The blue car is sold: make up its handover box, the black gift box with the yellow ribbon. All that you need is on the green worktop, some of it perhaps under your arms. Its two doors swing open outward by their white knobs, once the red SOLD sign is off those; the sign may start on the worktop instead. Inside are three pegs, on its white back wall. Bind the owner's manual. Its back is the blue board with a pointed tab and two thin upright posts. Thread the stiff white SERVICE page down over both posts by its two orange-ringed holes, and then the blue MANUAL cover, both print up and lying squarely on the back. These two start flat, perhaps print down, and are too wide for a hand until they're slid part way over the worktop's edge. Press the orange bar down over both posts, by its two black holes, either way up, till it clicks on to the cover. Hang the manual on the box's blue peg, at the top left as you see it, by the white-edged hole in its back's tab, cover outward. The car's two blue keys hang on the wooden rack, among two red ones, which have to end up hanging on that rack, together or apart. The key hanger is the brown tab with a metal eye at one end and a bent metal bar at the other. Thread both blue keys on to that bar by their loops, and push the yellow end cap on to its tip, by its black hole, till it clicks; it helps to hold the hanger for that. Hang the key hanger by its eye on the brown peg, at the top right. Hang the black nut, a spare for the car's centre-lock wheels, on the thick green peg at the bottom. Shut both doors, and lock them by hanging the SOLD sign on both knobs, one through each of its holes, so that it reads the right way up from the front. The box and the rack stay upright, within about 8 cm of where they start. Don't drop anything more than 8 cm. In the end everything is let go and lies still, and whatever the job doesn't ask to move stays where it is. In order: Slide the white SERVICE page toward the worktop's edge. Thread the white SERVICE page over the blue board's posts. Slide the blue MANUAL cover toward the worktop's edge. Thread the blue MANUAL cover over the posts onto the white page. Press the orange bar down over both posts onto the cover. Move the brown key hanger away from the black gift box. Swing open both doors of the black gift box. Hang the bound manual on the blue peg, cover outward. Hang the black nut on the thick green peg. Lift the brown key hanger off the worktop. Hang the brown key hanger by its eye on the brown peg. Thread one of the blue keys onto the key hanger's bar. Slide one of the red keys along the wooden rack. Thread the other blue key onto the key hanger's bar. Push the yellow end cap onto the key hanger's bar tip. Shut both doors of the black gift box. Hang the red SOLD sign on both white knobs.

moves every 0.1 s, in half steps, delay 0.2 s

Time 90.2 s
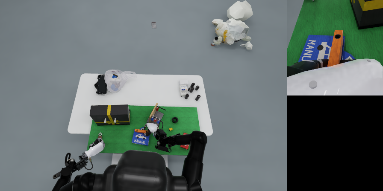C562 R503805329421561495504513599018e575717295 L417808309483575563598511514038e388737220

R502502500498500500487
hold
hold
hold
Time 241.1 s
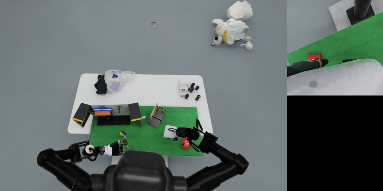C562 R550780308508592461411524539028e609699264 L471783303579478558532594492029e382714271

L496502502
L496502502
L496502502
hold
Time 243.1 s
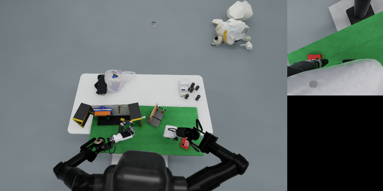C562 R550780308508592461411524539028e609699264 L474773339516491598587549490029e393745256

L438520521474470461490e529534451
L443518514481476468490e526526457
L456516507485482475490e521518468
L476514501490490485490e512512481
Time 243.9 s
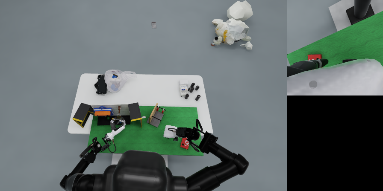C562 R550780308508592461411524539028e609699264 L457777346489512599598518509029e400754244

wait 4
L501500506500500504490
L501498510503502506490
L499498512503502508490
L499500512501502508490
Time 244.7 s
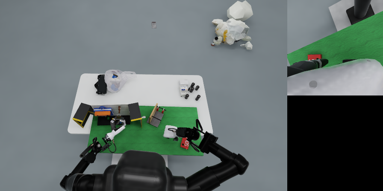C562 R550780308508592461411524539028e609699264 L457776347489511599598519509029e400754244

L497500514501502506490
L497500514
L497500512
L499500512
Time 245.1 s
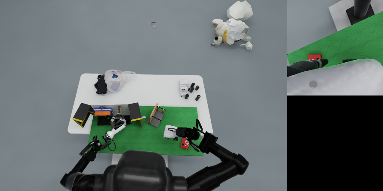C562 R550780308508592461411524539028e609699264 L457776350490510599597522508029e400754247

L501500512
L501498512
L501498508
L500500504
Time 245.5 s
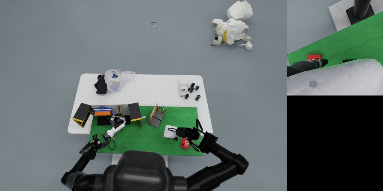C562 R550780308508592461411524539028e609699264 L457776352490510599597522508029e400754248

hold
hold
hold
hold
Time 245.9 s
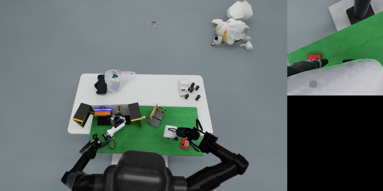C562 R550780308508592461411524539028e609699264 L457776352490510599597522508029e400754249

L501500506
L501500512
L501498510
L501498508
L499500510
L499500510
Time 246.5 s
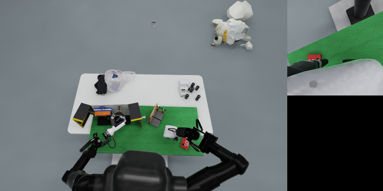C562 R550780308508592461411524539028e609699264 L457776354490510599597522507029e401754251

L501498506
hold
L500504500
L500508500
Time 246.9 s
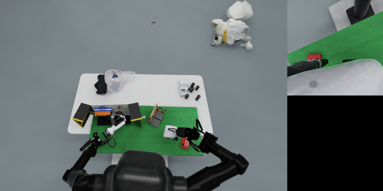C562 R550780308508592461411524539028e609699264 L457776355490510599597522507029e401754252

L500510500
L500504502
hold
hold
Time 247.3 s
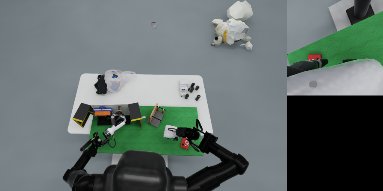C562 R550780308508592461411524539028e609699264 L457777355490510599597522507029e402754252

hold
L498502500500500500523
L498502500500500500523
L500502500500500500518
L500500500500500500505
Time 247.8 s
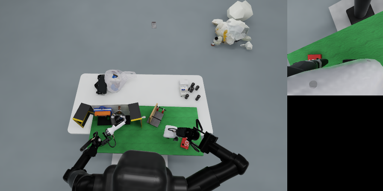C562 R550780308508592461411524539028e609699264 L457778355490510599597522507039e402754252

hold
hold
hold
hold
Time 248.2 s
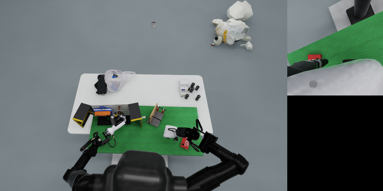C562 R550780308508592461411524539028e609699264 L457778355490510599597522507041e402754252

hold
hold
hold
R468492525499506512517 L500500478
R437482553499512524517 L501500454
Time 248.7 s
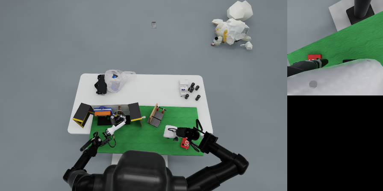C562 R550780308508592461411524539028e608699265 L457778355490510599597522507041e401754251

R423472570499512528525 L500506442
R423468574499514526519 L500506440
R426460578505512524512 L504484459510504515506
R430456578506510521505 L508462477521508530506
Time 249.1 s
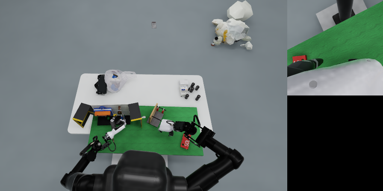C562 R536774321487591460413508548056e605701272 L457777346490509599597521508041e399753245

R430456578510508519500 L505444487533512543507
R428456582516506518500 L503440486537512550506
R424458576518504518500 L495446486538510554507
R421462575518506518500 L491452487536510557505
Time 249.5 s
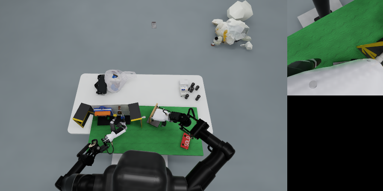C562 R524766335473590467415494553058e599703279 L459769342497490599590542507046e394749243

R428470562518504518500 L483460490536508559506
R437476549516502516500 L481462492536506559505
R467492526507502507500 L477468492536506559506
R489500507 L477470492534506559505
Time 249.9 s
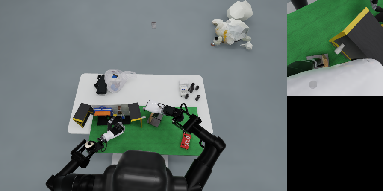C562 R508758350459589481420475554058e591706286 L456759339515463592563575520051e386740244

L472476497535504561506
L470478499535504561505
L468478501532504559505
L468478503532504559500
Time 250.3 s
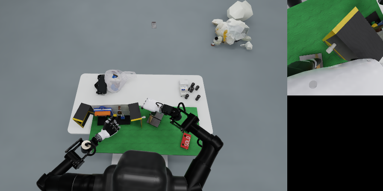C562 R506757351459589482420474554058e590707288 L451754339537452580529587540055e380730245

L466478506533504561505
L464478506533504561500
L463476508535504561500
L461476510535504561500
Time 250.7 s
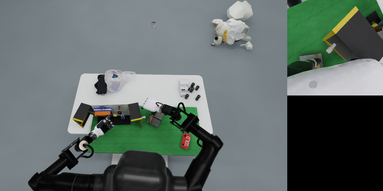C562 R507757351459589482420474554058e590707288 L445749339560455567493580560058e376719246

L461474512532506559500
L463472514532506559500
L461470516535506561500
L461468516535506561500
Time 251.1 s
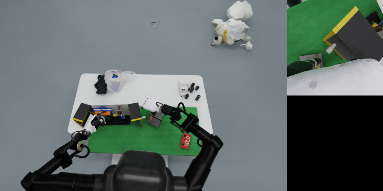C562 R506758351459589482420474554058e589707288 L438745342579471554467554577058e374709246

L458468517534506559500
L458468519532508559500
L458472519533508561500
L456470519533510561500
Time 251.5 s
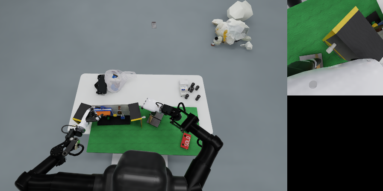C562 R506758351459589482420474554058e589707288 L430739345589495545457516589058e374701246

L454472519530512559500
L452474519529512561500
L450478517527512562500
L446478518526512560500
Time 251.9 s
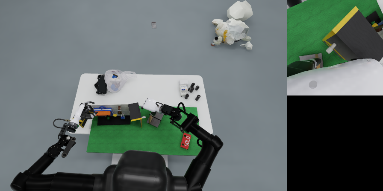C562 R506758351459589482420474554058e589707288 L422734348588526539466478592058e374695245

L433490515523512562500
L425500514517512565500
L409520510509514563500
L396534507505514562500
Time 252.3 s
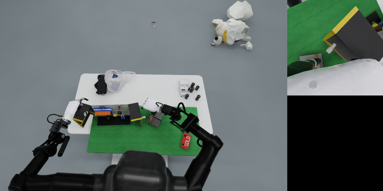C562 R506758351459589482420474554058e589707288 L409732351573558537492453588058e375692245

L397556499495510551500
L411568493488508539500
L428572489485508526500
L444568488484506516500
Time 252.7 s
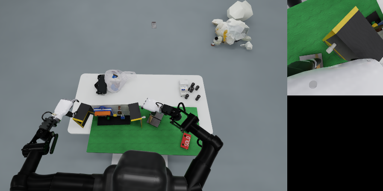C562 R507758351459589482420474554058e589707288 L389743350548583529519458589058e374694246

L462566486483504510500
L474562487485504506500
L489536493492504503500
L500512500
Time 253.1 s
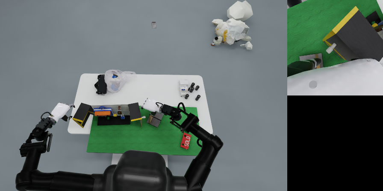C562 R507758351459589482420474554058e589707288 L380756347540590517526471592058e374699248

hold
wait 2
R498522500 L500522502
R496544502 L500544504
R498542498 L504542502
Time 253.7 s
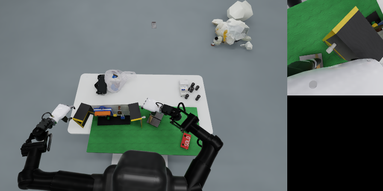C562 R506759351458589482420474554058e589708288 L379759348540590516527472592059e374702249

R500528498 L504528500
R492512483 L506514483
R484504465 L511508467498502500500
R468500449500500500500 L517504450498504500500
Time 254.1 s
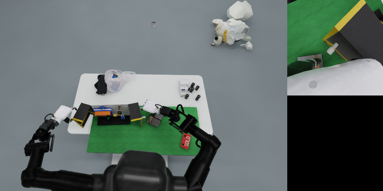C562 R506765350459589482420474555058e589710288 L381765347541590517527471592059e374703250

R460500446500502502500 L524502441498506500500
R448500445498502502500 L536504440496506502500
R442500450 L541504445496506502500
R435498459500500500500 L548504455498506502500
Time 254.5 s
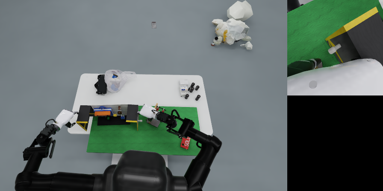C562 R499765341458589483422474557058e588711289 L386765337542590515530471591059e374697245

R430498465 L552504462498506502500
R427498476500502500500 L559502470498508500500
R426496484 L562500477498508500500
R425496498500500502500 L563500489500506500500
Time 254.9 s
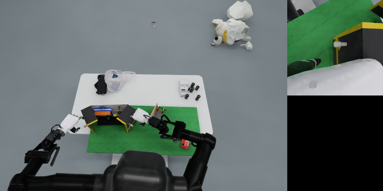C562 R486765335458589484423474558058e581713293 L397765330542590512534472590059e375690243

R426496508500502502500 L564500497500506500500
R433496517 L565498509500506498500
R444496520502502500500 L560498516500506498500
R461496516 L544498513
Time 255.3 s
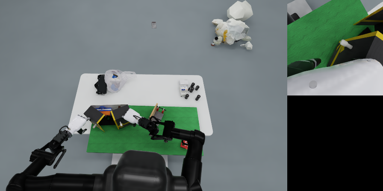C562 R471765336457589484424474560058e570715297 L409765329542590510538473588059e375690243

R475498511 L534498515500504498500
R483498510 L528498515
R485496510 L526498517
R489496507 L522498514502502500500
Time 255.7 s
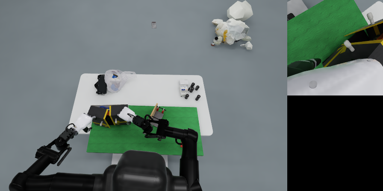C562 R466765338457589485425474560058e562716298 L417765332542590508541473587059e374695245

R490496505500502500500 L515498510
R494496505 L511498509
R499496506 L511498509
R501496506 L509498509
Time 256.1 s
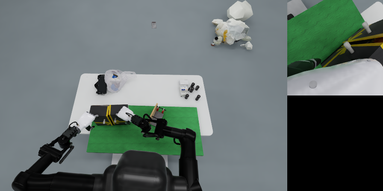C562 R464765339457589484425475561058e560716299 L420765334543590508541472587059e374698246

R501496506 L509498509500502500500
R501496506 L509500509
R501496506 L509500509
R500496502 L507500505
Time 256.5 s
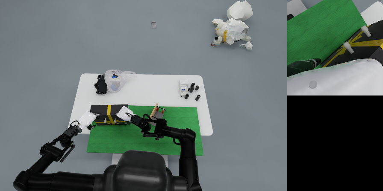C562 R464765339457589485425474561058e560716299 L421765336542590508542473586059e374700247

R500500500 L500500500
L500500500
L491502493
L491502493
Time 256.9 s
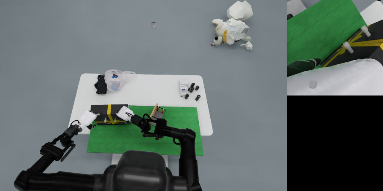C562 R464765339457589485425474561058e560716299 L421765336543590508542472586059e374700247

L491502495
L496500498
hold
hold
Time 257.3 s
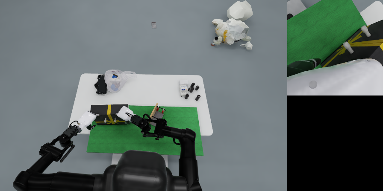C562 R464765339457589485425474561058e560716299 L421765335543590508542472586059e374698246

R501492488 L499494486
R501484474 L499486474
R500482466 L499484468
R500482466 L496484466
R542496463495492494507 L498492478
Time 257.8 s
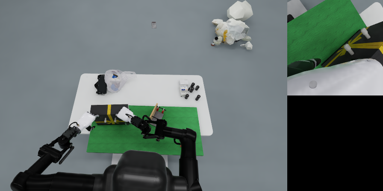C562 R464763336457589486425473561058e563715298 L421762331543590508542472586059e374695245

R582510461495484488507 L497500492
R614522472497486486509
R620530471496488484507
R622538477498492484506
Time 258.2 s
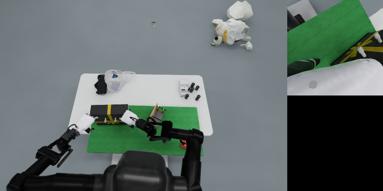C562 R477763329463591481419478555064e574712295 L421761329543590508542472586059e375690243

R619540481500496484505
R619546485502498484500
R617548488504498485500
R618552490504498485500
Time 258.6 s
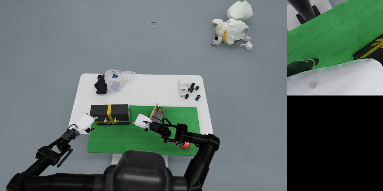C562 R501771326474595482415486551068e590710287 L420761329543590508542472586059e375690243

R616554490504498483500
R614556490504498483500
R611558488504498485500
R613560486503500486500e540506443
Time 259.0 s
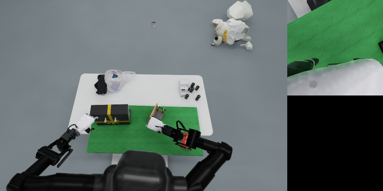C562 R524781325485598487413493548068e602708276 L420761329542590508542472586059e375690243

R615562484501500486500e535506446
R613562480499500488500
R614562476497500488500
R613560470495500490500
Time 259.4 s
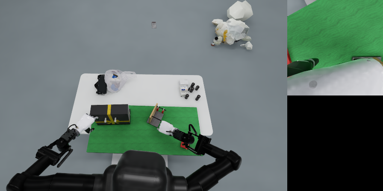C562 R545792323493599490411499546068e609708266 L421761329543590508542472586059e375690243

R613556466491502493500
R617550464490504497500
R619542463490506499500
R611528468492508501500
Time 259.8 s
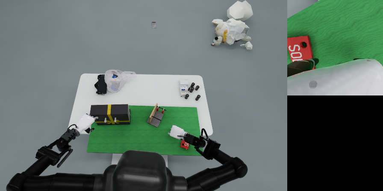C562 R567802317497599487411503545068e612708258 L421761329543590508542472586059e375690243

R598516474494510505500
R559508486496506502500
R523506492
hold
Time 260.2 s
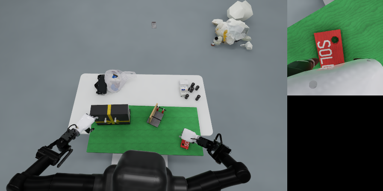C562 R585806313494598484413503550068e614707254 L421761329543590508542472586059e375690243

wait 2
R500516496
R500526496
R500524496
R500520498
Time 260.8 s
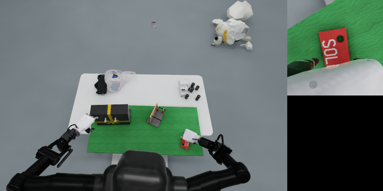C562 R585808312494598483413503550068e614708255 L421761329543590508542472586059e375690243

R500520498
R500520496
R500518496
R502514498
